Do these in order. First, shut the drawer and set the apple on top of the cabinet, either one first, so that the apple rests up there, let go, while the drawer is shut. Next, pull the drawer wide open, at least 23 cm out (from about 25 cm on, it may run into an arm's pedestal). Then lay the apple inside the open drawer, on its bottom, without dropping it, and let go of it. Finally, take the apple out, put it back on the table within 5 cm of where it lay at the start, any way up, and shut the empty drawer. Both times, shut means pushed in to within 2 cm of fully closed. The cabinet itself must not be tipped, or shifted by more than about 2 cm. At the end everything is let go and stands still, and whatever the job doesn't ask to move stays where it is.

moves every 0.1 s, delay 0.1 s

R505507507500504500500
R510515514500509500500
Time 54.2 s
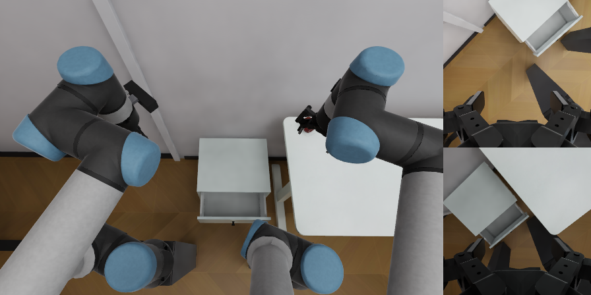C566 R565644320501600501576500434085 L441646319501600498573498432085

R519530527500517500500
R527543538500524500500
R534555548500530501500
R539563555500534501500
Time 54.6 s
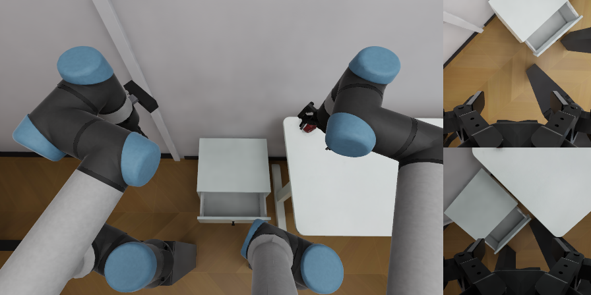C566 R569649326501600501567500426085 L441645319501600498573498432085

R542568559499537501500
R544570561499538501500
R544572562499539501500
R545572562500539501500
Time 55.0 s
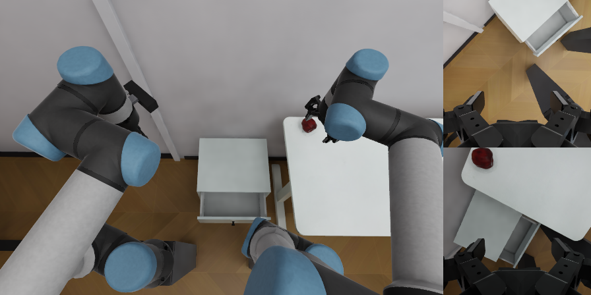C566 R578664340501600501543500410085 L441645319501600498573498432085

R545572563500540501500
R545572563500540501500
R545572563500540501500
R544573562500540501500
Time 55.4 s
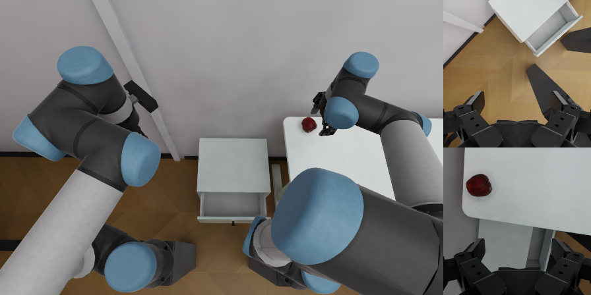C566 R588681356501600500511500401085 L441645319501600498573498432085

R543575561500540501500
R542577559500540501500
R538579554500539501500
R535580549500537500500
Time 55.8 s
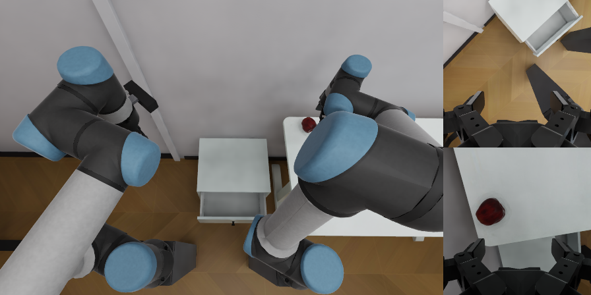C566 R598698372500600500478500403085 L441645319501600498573498432085

R527573537500532500500
R520565527500527500500
R512547516500519500500
R507531508499512501500
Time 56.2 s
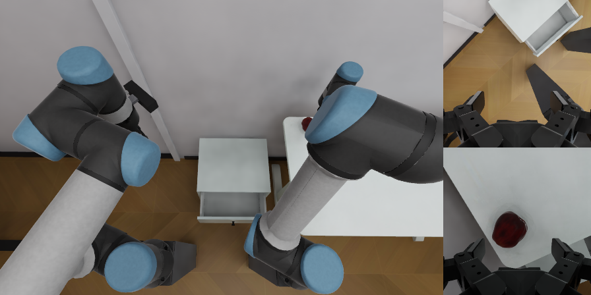C566 R605716382500600501452501412085 L441645319501600498573498432085

R504518503499507501500
R502510501499503501500
R501505500
R501503499
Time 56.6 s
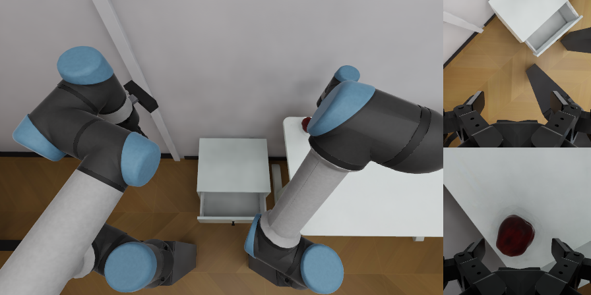C566 R606721384500600500445500416085 L441645319501600498573498432085

R500502499
hold
hold
hold
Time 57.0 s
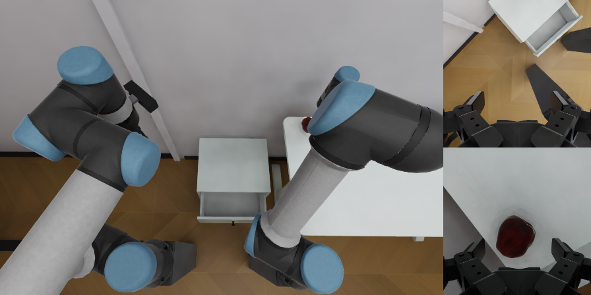C566 R606722384500600500445500417085 L441645319501600498573498432085

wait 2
R499505502500510499500
R497510505500520499500
R496515507500529499500
R496518508500535500500
R496522508501532500500
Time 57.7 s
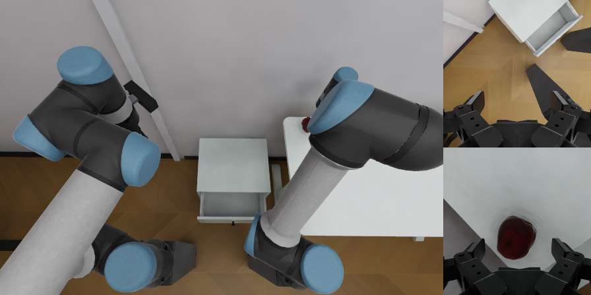C566 R606724384500600500434500425085 L441645319501600498573498432085

R496525508501528500500
R496532507501519500500
R496537506500512500500
R497537504500507500500
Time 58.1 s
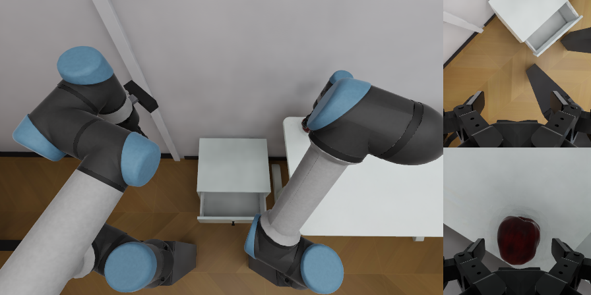C566 R605730386500600500418500443085 L441645319501600498573498432085

R498534503500503499500
R498525502
R498516502
R498509501500500500460
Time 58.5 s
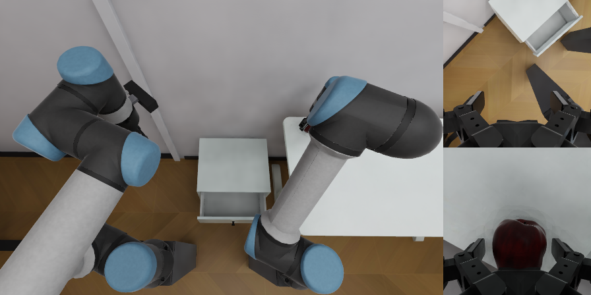C566 R605738386500600500416500446085 L441645319501600498573498432085

R498504501500500500460
R499502500500500500460
R499500501500500500460
R499500501500500500460
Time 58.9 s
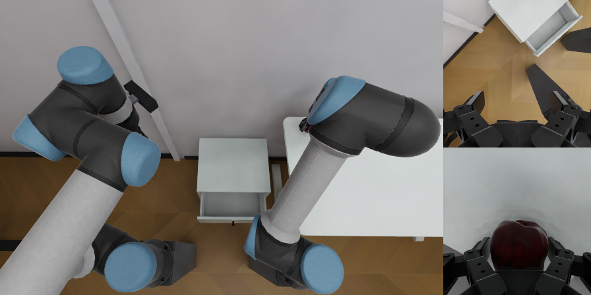C566 R605740386500600500415500447065 L441645319501600498573498432085

R499499501500500500460
R500488500500500500460
R500477500500500500460
R500466500500500500460
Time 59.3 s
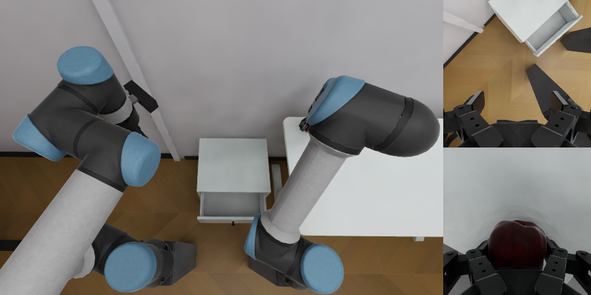C566 R604739386500600500415500447058 L441645319501600498573498432085

R501458500
R501465501
R501474501
R501484501
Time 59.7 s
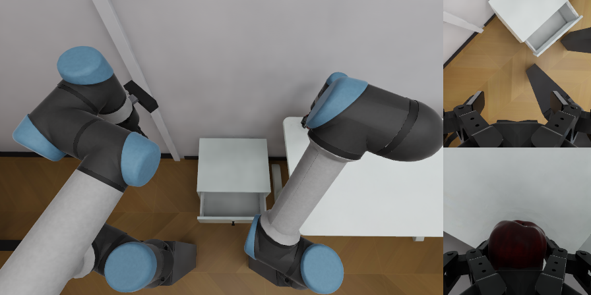C566 R604732386500600500416499447058 L441645319501600498573498432085

R501490500
R501493500
R501495500
R501498500
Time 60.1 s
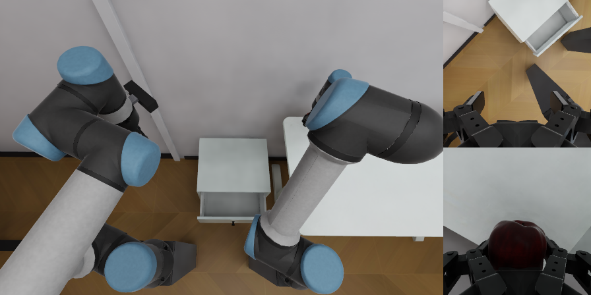C566 R604729386500600500416500447058 L441645319501600498573498432085

hold
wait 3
R489500496500501500490
R478499492500503500490
R455497483500506500490
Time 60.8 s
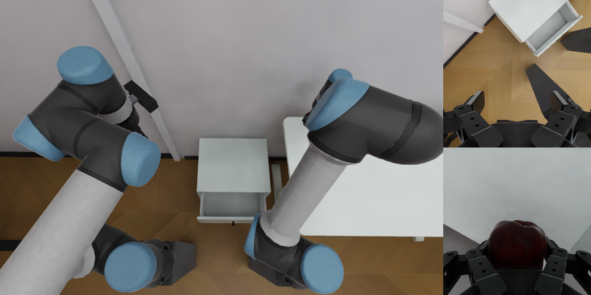C566 R604728386500600500415500447058 L441645319501600498573498432085

R436495477500508500490
R417494470500511500490
R405493465500512500490
R398498462500513500490
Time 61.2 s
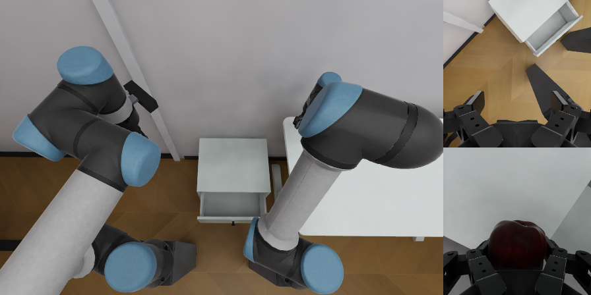C566 R591727381500600500412500452058 L441645319501600498573498432085

R394503461500514500490
R394514461500514500490
R395524461500514500490
R400538462500514500490
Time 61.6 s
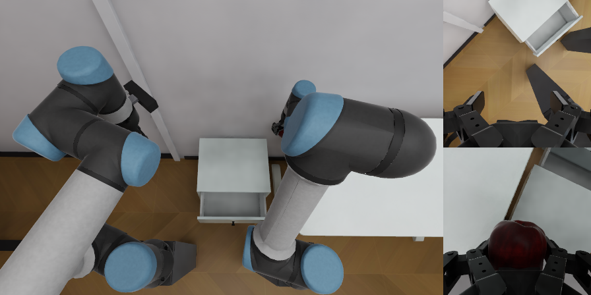C566 R567728372500600500407500463058 L441645319501600498573498432085

R404549463500514500490
R412563465500514500490
R419574467500515500490
R427584470499515500490
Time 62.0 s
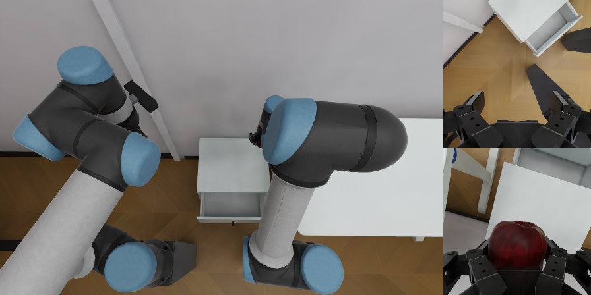C566 R544738363500600501403500474058 L441645319501600498573498432085

R434591472499515500490
R439596474499514500490
R442599475499514500490
R448602477500514500490
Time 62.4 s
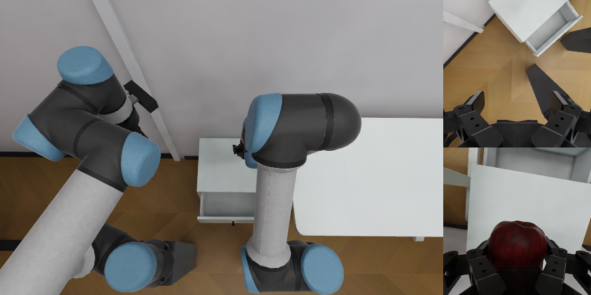C566 R528759356500600500401500486058 L441645319501600498573498432085

R452604479500514500490
R460607482500511500490
R467609485500508500490
R476602488499505500490
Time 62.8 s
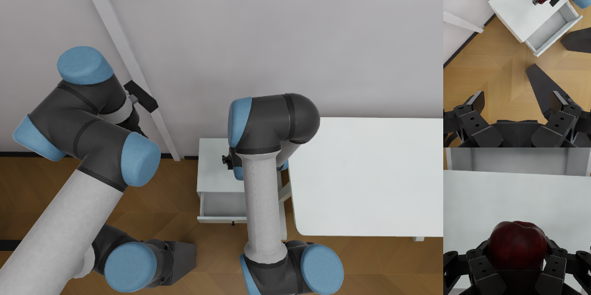C566 R516783352500600501400500497058 L441645319501600498573498432085

R484593491
R490574493
R494557494
R497541495
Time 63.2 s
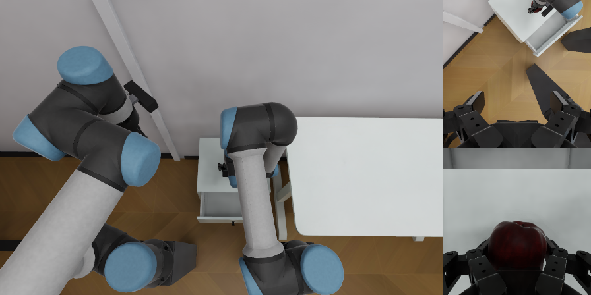C566 R512805350500600500400500501058 L441646319501600498573498432085

R498530496
R498520497
R498513497
R498508497500500500527
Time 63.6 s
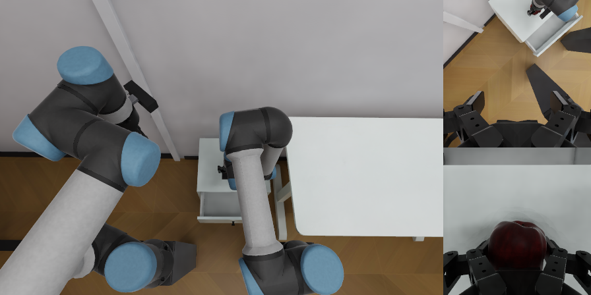C566 R512813349500600500400500501058 L441646319501600498573498432085

R499504497500500500527
R499494497500500500527
R499484498500499500527
R499468498500499500521
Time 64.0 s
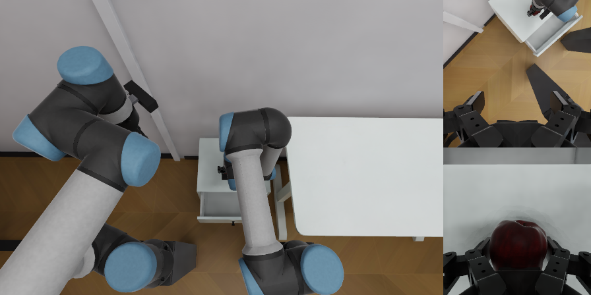C566 R511814349500600500400500501071 L441646319501600498573498432085

R499454499500500500507
R499451499
R500451500
R500464500
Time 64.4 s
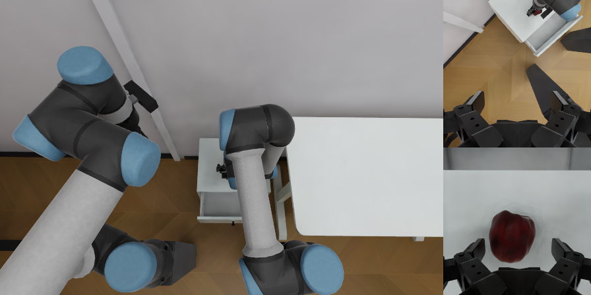C566 R511805349500600500400500501085 L441646319501600498573498432085

R500476500
R500486500
R500492499
R500495499
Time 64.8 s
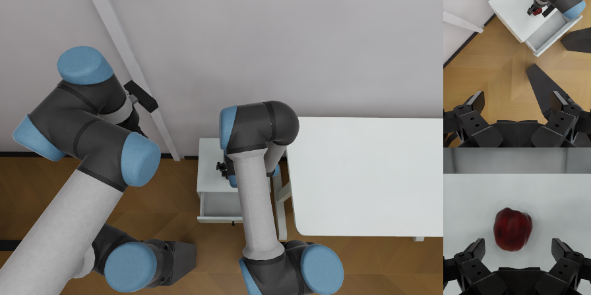C566 R511799349500600500400500501085 L441646319501600498573498432085

R500497500
hold
hold
hold
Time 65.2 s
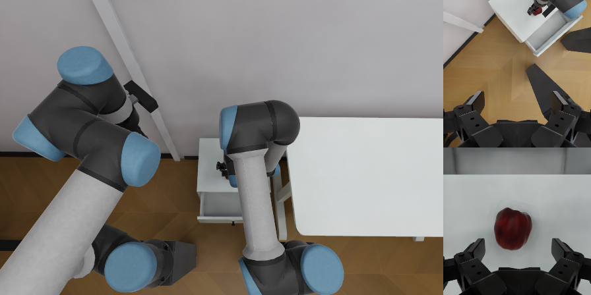C566 R511798349500600500400500501085 L441646319501600498573498432085

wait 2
R500501488501499498500
R499501476501499496500
R499501453503499491495
R499501432504499488495
R499501414505499484481
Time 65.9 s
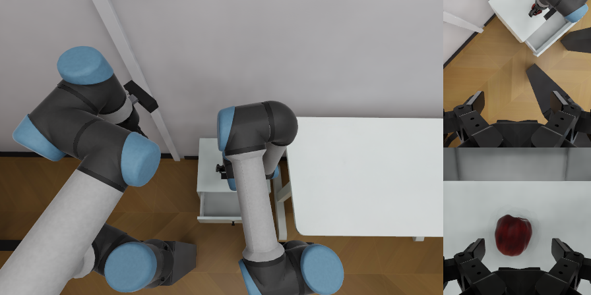C566 R511798344503600502400503500085 L441646319501600498573498432085

R499501401506498482481
R500500393507498481472
R500500389507498480473
R501501390507498480473
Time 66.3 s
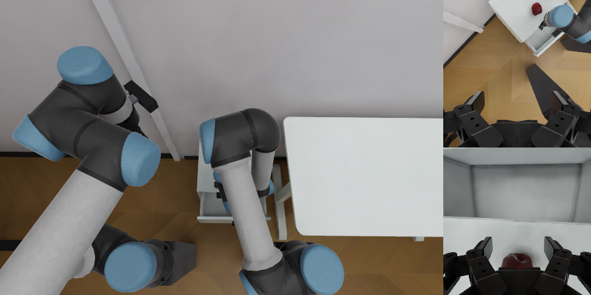C566 R511798322517598507401517499066 L441646319501600498573498432085

R501502393507498481475
R502509404507498482479
R502516415507498484480
R502528430505499488490
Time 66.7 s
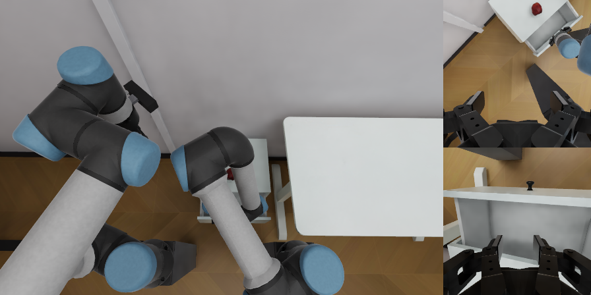C566 R511799296532594513405532500040 L441646319501600498573498432085

R502538442504499491490
R502553456502499495500
R502565467501500497500
R502568479
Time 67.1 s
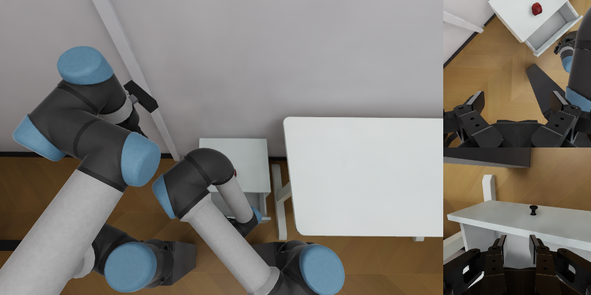C566 R512807281539590517408540500030 L441646319501600498573498432085

R502567488
R502554499
R502542507
R502528513
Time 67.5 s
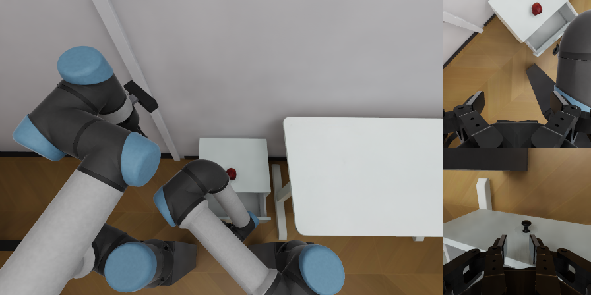C566 R512822278540590517409541500030 L441646319501600498573498432085

R502517518
R503510520
R503505521501499500500
R503504533504498501500
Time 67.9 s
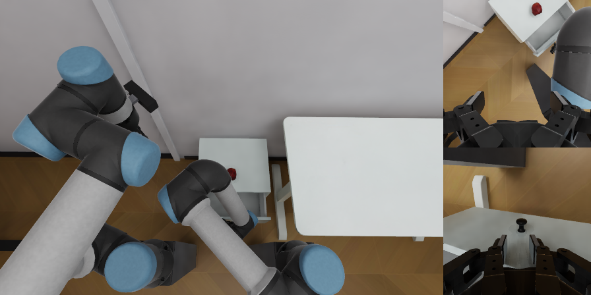C566 R512827282540590517409540500030 L441646319501600498573498432085

R503504544507497502500
R503505559510496503500
R504505571512495504500
R504505572512495504500
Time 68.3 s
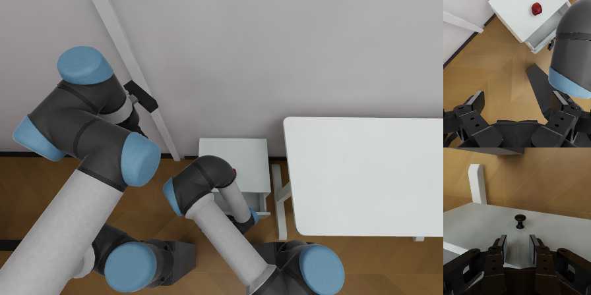C566 R512828292538590522408539500030 L441646319501600498573498432085

R504505570512496504500
R504504557509497503500
R504503546506498502500
R504502535504499501500
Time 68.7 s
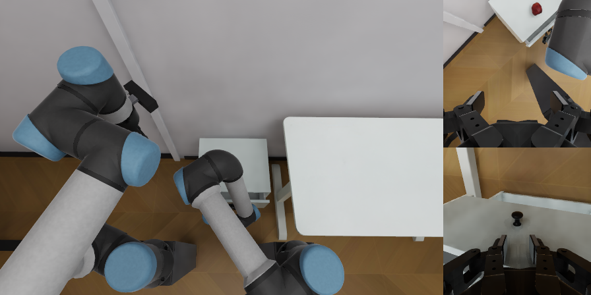C566 R512829308533589532406535500030 L441646319501600498573498432085

R503501529
R503501520
R502500513
R502500508
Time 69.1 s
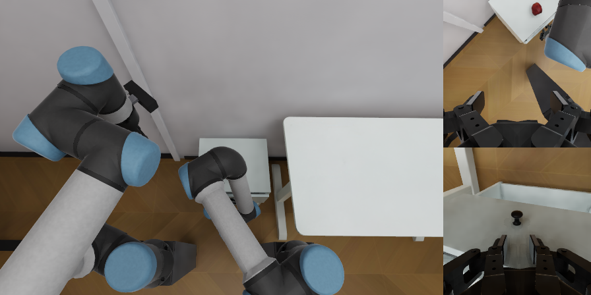C566 R512830315532588534406534500030 L441646319501600498573498432085

R501500505
R501500503
R501500502
R501500502
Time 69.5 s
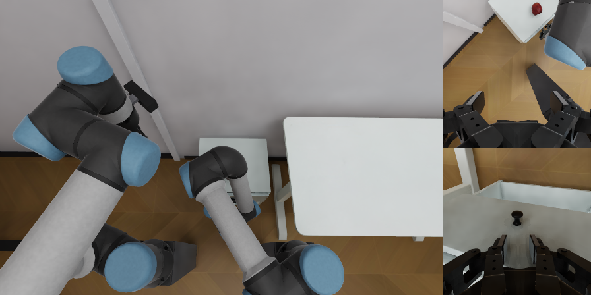C566 R512830316532588535406534500030 L441646319501600498573498432085

hold
hold
hold
R500502494500500498500
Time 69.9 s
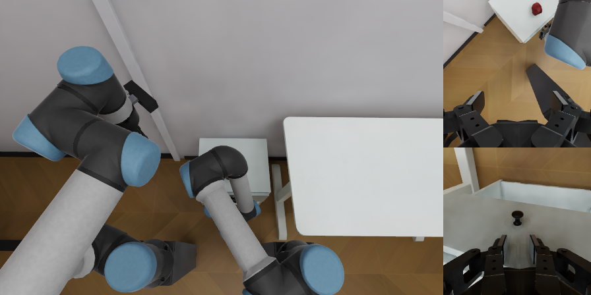C566 R512830317533588535406535500030 L441646319501600498573498432085

R500504488499500496500
R502511486499500494500
R504517486499500492500
R509528488499500489505
R513537491499500487505
